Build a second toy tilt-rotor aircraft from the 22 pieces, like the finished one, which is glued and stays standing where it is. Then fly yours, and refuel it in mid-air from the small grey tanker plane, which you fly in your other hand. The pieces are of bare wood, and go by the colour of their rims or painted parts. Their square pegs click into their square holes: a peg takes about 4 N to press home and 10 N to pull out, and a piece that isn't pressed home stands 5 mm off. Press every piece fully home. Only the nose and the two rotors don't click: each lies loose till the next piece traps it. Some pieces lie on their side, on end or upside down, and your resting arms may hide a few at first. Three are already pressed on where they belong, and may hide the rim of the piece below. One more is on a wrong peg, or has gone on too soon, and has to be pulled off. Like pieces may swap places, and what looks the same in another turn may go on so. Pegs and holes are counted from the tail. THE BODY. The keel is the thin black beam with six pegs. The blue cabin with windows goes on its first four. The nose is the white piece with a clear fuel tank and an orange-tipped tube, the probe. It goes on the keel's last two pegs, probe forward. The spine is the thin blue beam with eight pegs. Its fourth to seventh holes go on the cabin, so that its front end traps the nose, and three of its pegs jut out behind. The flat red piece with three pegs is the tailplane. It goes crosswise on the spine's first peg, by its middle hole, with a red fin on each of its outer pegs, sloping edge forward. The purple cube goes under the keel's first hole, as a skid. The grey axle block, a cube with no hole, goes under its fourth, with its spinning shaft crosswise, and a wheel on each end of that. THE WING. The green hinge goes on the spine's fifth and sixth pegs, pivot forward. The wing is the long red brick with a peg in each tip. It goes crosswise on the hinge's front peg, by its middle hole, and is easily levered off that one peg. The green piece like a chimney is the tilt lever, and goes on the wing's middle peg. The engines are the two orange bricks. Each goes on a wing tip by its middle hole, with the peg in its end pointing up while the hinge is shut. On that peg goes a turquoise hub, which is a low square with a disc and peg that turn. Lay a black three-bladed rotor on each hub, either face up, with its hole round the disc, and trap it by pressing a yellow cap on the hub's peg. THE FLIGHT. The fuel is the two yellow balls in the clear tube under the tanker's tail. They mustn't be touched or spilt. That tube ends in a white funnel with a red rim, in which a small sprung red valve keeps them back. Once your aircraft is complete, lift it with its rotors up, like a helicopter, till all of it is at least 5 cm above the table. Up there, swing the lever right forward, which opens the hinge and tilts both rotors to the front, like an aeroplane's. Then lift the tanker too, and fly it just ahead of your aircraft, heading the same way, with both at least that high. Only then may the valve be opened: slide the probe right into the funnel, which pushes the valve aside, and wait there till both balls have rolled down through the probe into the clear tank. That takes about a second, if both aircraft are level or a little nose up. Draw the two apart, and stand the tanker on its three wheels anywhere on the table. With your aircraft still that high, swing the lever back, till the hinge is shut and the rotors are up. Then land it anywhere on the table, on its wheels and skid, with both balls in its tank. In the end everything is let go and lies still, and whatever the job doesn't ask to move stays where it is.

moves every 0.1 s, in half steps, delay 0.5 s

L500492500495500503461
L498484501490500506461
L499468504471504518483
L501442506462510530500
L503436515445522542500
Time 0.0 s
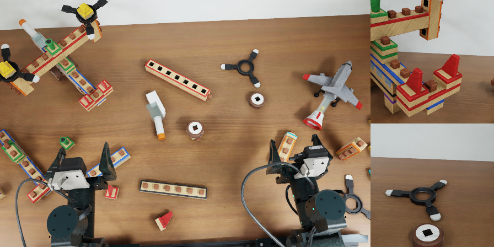C569 R563678313489510599599501511096 L440672307489506599599495511096

L505442522433534550500
L508456527422552552500
L510462529421564549500
L512470527425576538500
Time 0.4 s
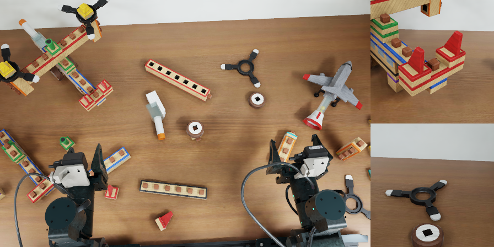C569 R563678313489510599599501511096 L440673307489520597599501511057

L512472526432582525500
L513478515444580511500
L516476510456576502500
L516478502470562495500
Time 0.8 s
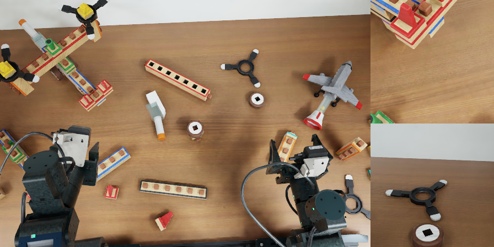C569 R563678313489510599599501511096 L440671309495564576597522488057

L515482499481550492500
L513482497494536492500
L512484495499524494500
L510484500503514495500
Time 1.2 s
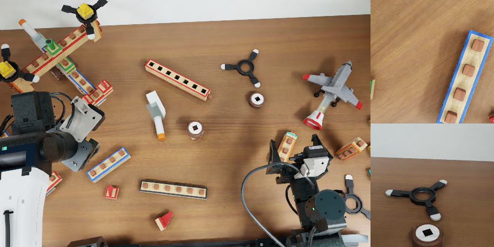C569 R563678313489510599599501511096 L442672309509594533582512443057

L507484506503508495500
L506484508505504495500
L506486510505502495500
L504486509505502495500
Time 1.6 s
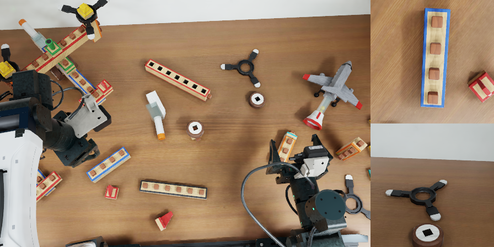C569 R563678313489510599599501511096 L444672307517597515566500425057

L506486508505500495500
L504490507
L503494505
L501496502
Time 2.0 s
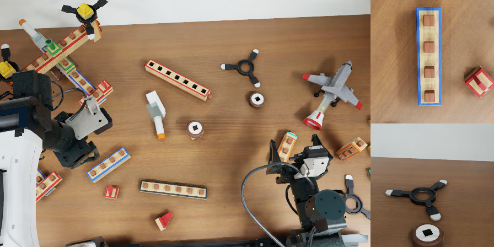C569 R563678313489510599599501511096 L444672306518597514562500422057

hold
hold
hold
hold
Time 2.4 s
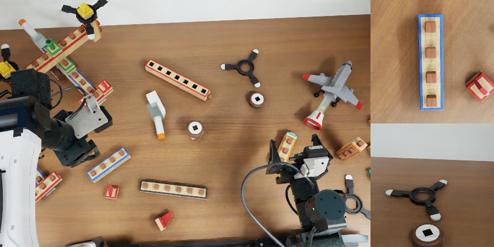C569 R563678313489510599599501511096 L445670307520597516562500421057

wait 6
L496512493498498500500
L491526486496498499500
L486552474492498498500
L483572467492498498500
L485560478500504500500
L489542487506508501500
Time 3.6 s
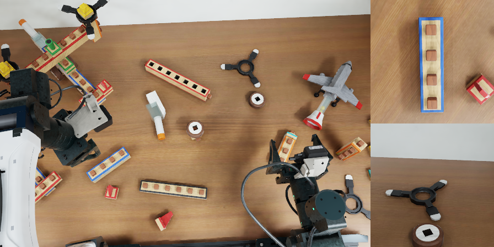C569 R563678313489510599599501511096 L445670307520597516562500422057

L494522499510510502500
L500510500508510502500
L502506499506508499500
L503506497506506499500
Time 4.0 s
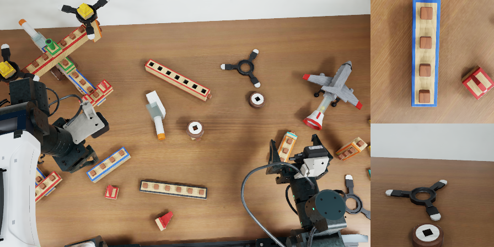C569 R563678313489510599599501511096 L441679304520597512566495425057

L503506495504506501500
L506506493504506501500
L506506493
L506506493
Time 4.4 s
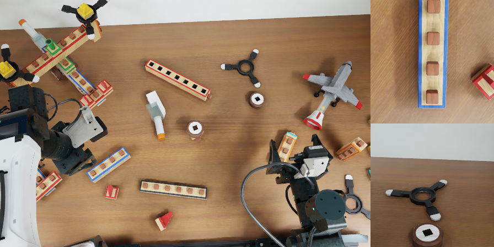C569 R563678313489511599599501511096 L440681305520597514564498423057

L505504495
L505502497
hold
hold
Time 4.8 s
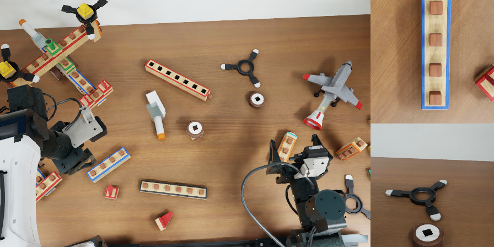C569 R563678313489511599599501511096 L440681305520597515563499423057

hold
hold
L503514495496500499500
L509530490492502498500
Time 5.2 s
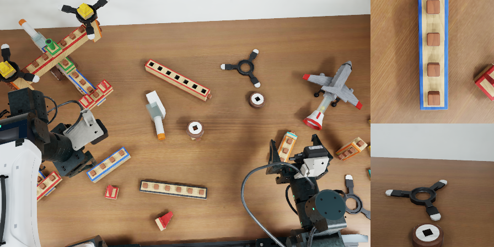C569 R563678313489511599599501511096 L440682304520597516562500422057

L514564483488502497500
L519592482486504497500
L520614484484502496500
L519624488484500496500
L515614495488498497500
L513600499492498498500
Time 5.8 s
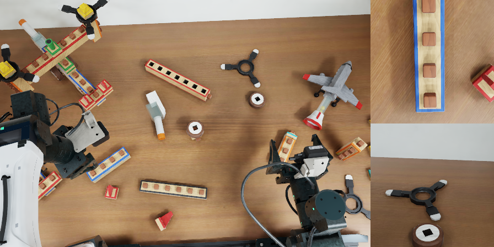C569 R563678313489511599599501511096 L441685303520597515562499421057

L509576504494496499500
L508566502494496501500
L506554501494496501500
L504546499494496501500
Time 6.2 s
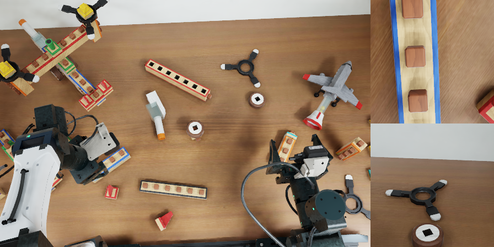C569 R563678313489511599599501511096 L443703303521597513559497420057

L505540497494496501500
L505536497494496501500
L502526500496496501500
L499518506498496501500
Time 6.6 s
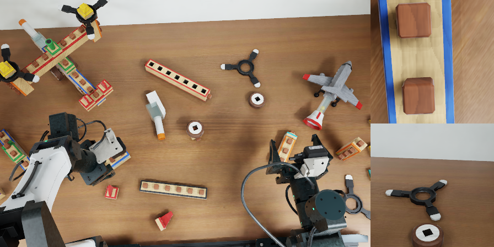C569 R563678313489511599599501511096 L444716306521597515559500419057

L499512504
L500512498494496501500
L501512496494496501500
L501512496494496501500
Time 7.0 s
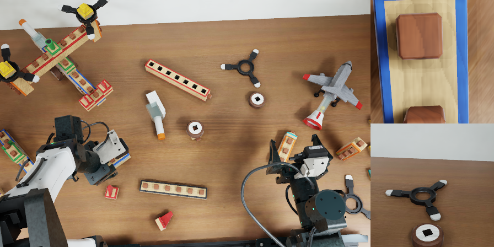C569 R563678313489511599599501511096 L445720307521596516560501420057

L501512494494496501500
L501512494492496500500
L499510496494498501500
L497506497
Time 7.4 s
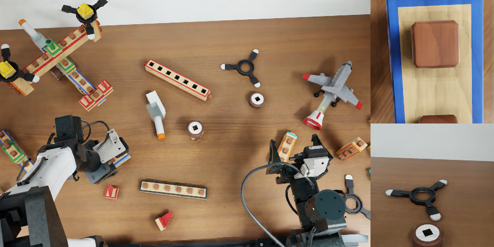C569 R563678313489511599599501511096 L444720308520596518560502420057

hold
hold
L498498501500500500460
L500498502500500500460
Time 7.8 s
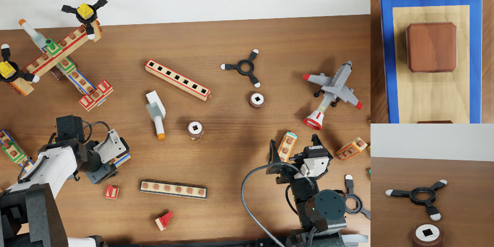C569 R563678313489511599599501511096 L445722307521597516561500421057

L500498502500500500464
L500498502500500500469
L500498502500500500469
L500498502500500500469
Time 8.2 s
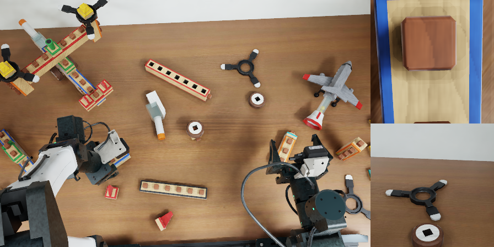C569 R563678313489511599599501511096 L444722307520597516561500421047

hold
L499498504
L499498504
L499498504
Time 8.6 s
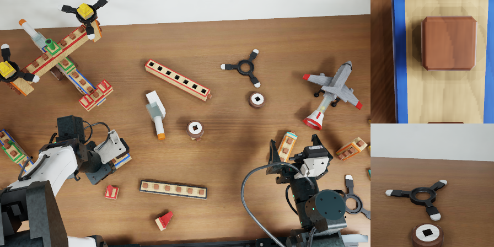C569 R563678313489511599599501511096 L444722307520597515561500421032

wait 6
L498482510506500501490
L495466519510500502490
L498438526514502503490
L501414529516502504490
L530416511512514503490
L558432491504526501490
L583452470500536500490
L592462466502542499490
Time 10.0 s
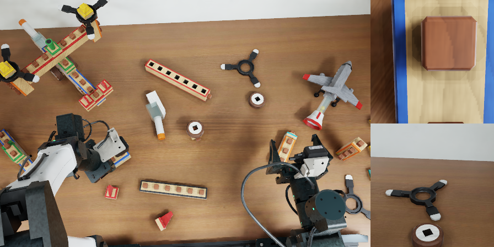C569 R563678313489511599599501511096 L444719308520597516561500421032

L605466455506552499490
L616468443506560499490
L608478427504562499490
L593490417500558500490
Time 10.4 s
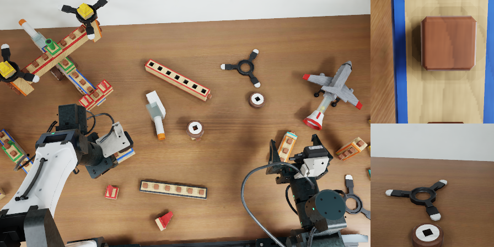C569 R563678313489511599599501511096 L451709308521597514553501415032

L567504423500548500490
L546516425498542501490
L516540434493526504490
L497558444490516508490
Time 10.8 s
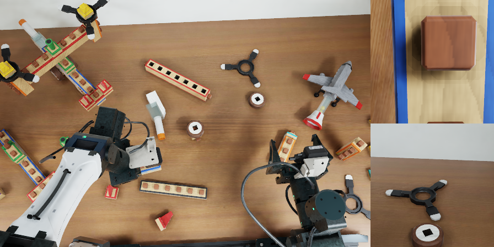C569 R563678313489511599599501511096 L470704299524597507523501403032

L491558467495508505490
L493552484
L499536496502504499490
L502522500505504497490
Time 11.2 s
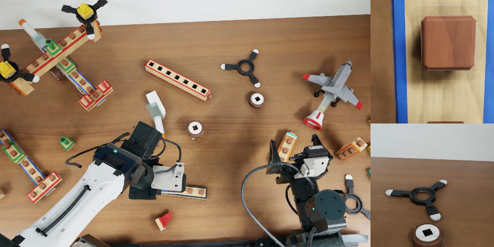C569 R563678313489511599599501511096 L483705286524597498493499400032

L499514498
L496512491
L495512488
L495514488
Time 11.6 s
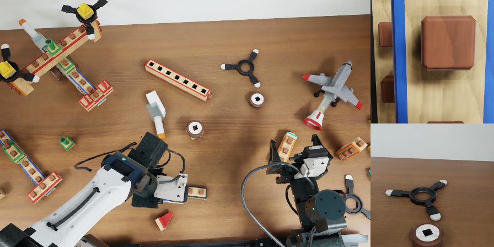C569 R563678313489511599599501511096 L483712284524597497491499400032

L495512488
L493512488
L495510488
L497506493
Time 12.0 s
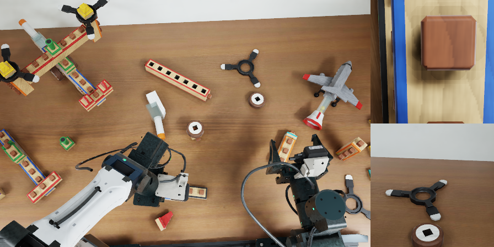C569 R563678313489511599599501511096 L484712285525597499491501400032

hold
hold
hold
hold
L500498508500498500490
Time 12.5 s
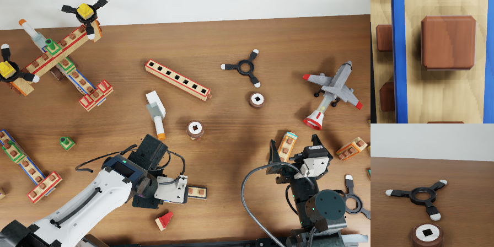C569 R563678313489511599599501511096 L483713284524597498490500401032

L499500514
L499498529498496501490
L503498540
L505492548
L506490546
L503496530502500500490
L500502516500500502490
L504498517502500500490
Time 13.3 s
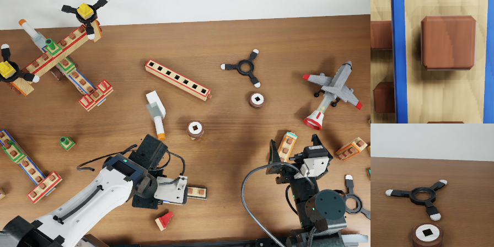C569 R563678313489511599599501511096 L483715285523597496490498401032

L507496524505500497490
L507496524
L504496519
L502496517
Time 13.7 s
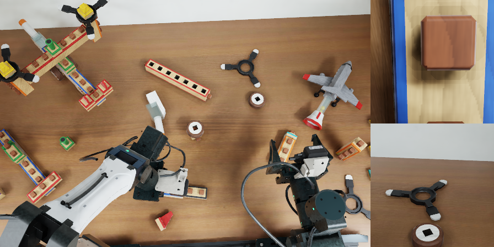C569 R563678313489511599599501511096 L483715288522597495490498401032

L502494517
L502494517
L502494517
L503496515
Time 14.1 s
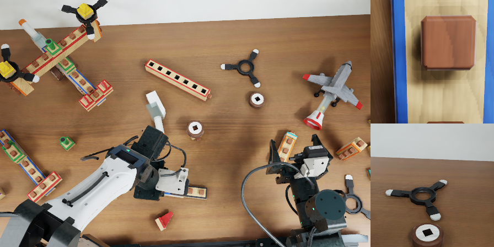C569 R563678313489511599599501511096 L483715289523597496489499401032

L502496511
L501496506
L501498502
hold
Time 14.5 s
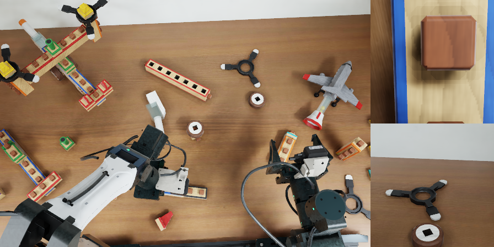C569 R563678313489511599599501511096 L483715290523597496489499401032

hold
hold
L500502498500500502490
L499506496497500503490
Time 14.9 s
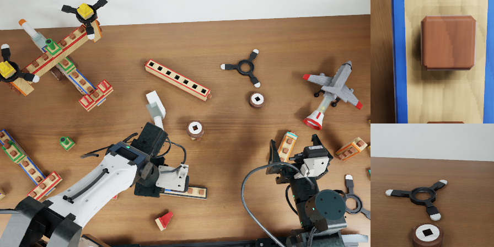C569 R563678313489511599599501511096 L484715291523597497490500401032

L497510495
L497512495495498503490
L495512495495498505490
L496514493493500504490
L494514490495500505490
L493514488495500505490
L491514488495500505490
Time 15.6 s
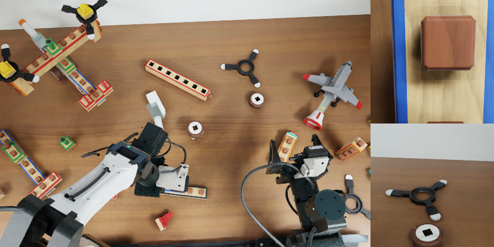C569 R563678313489511599599501511096 L484715291523597496490499401032

L491514488495500505490
L491514488495500505490
L491514488495500505490
L491514488496500507490
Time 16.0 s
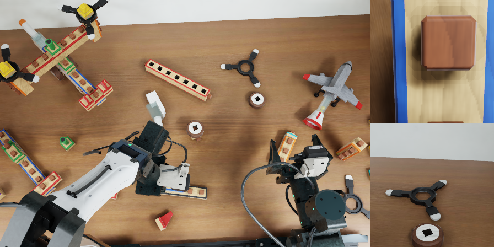C569 R563678313489511599599501511096 L484715291524597495489498401032

L490514489496500507490
L488514489496498507490
L488514491496498507490
L488514491496498507490
L488512491496498507490
L488514491496498507490
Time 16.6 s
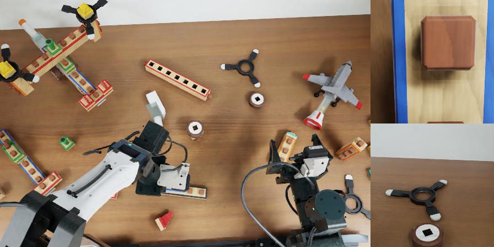C569 R563678313489511599599501511096 L484716291524597495489497401032

L488514491496498507490
L488514491496498507490
L496500499501500502490
L504486509505500497490
L500484502504500499490
L497480495504502501490
L494488492503500503490
L492494492503500505490
L496494499506500501490
L501494504508500500490
L500494500506500499490
L498494500
L499494498
L499494498
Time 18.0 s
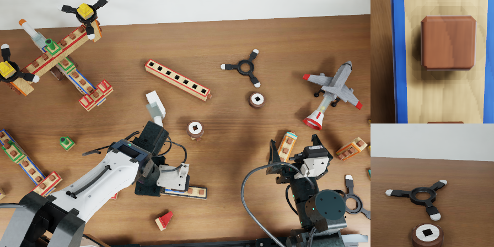C569 R563678313489511599599501511096 L484715291523597495490497401032

L499494498
L499494498
L499494498
L501496496
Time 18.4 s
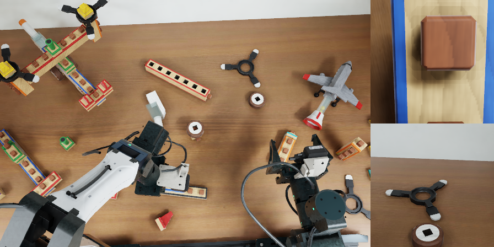C569 R563678313489511599599501511096 L484715291523597495490498401032

L503498497
hold
hold
hold
L500502498498498501490
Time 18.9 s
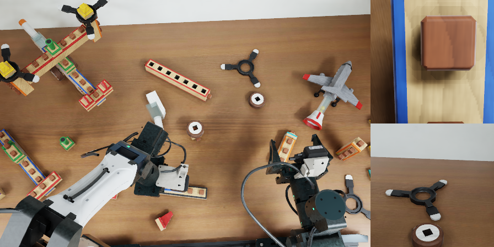C569 R563678313489511599599501511096 L483715291522597497490500401032

L499506498
L499510496495500503490
L497514493493500503490
L496516493491500504490
L494520490490500506490
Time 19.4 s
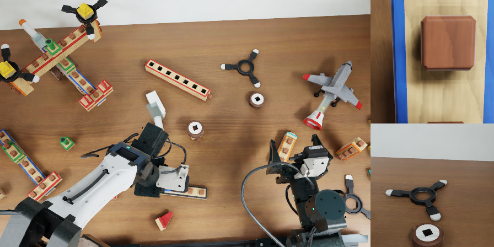C569 R563678313489511599599501511096 L483715291522597498490500401032

L496518493491500504490
L495514495493500504490
L495512495495500503490
L497510495495500503490
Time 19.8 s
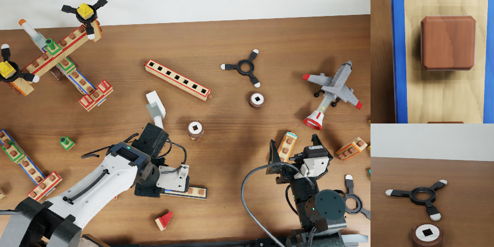C569 R563678313489511599599501511096 L483715291522597497490500401032

L495510495495500503490
L497510495495500503490
L497510497
L497506497
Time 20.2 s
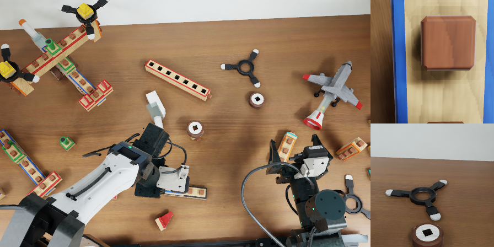C569 R563678313489511599599501511096 L483716290521598495490497401032

L499504498
L499504498
L498504500
L498504500
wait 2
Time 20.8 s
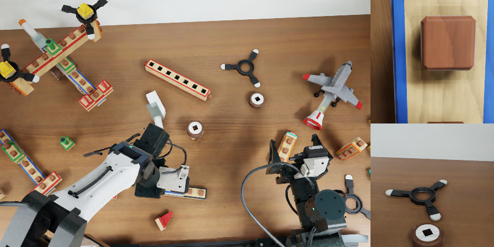C569 R563678313489511599599501511096 L483717290521598494490496401032

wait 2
L489512487497500503490
L480524473494500507490
L466538461491500512490
L451550447487500520490
L445554444484500523490
L440554441481500526490
L439548445483500529490
L435546444482500531490
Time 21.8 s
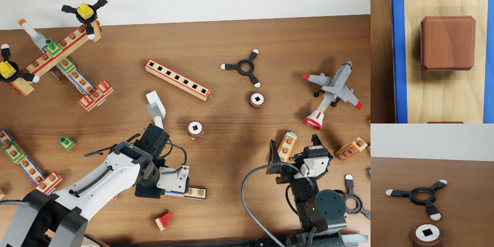C569 R563678313489511599599501511096 L483718290521598495490497401032

L449534463490500524490
L463520481496498518490
L481508495502500509490
L496498507506500501490
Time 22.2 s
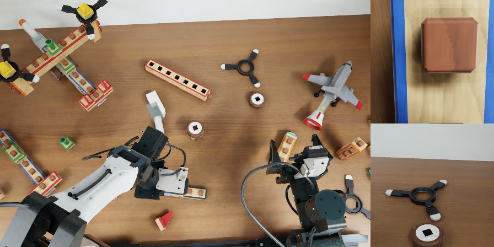C569 R563678313489511599599501511096 L483718290522597497490499401032

L499500504502500499490
L504500501501500496490
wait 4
L500500502502498499524
L501500502502500499524
L501500502502500499520
hold
hold
hold
L502480509505498497500
L504466517507498497500
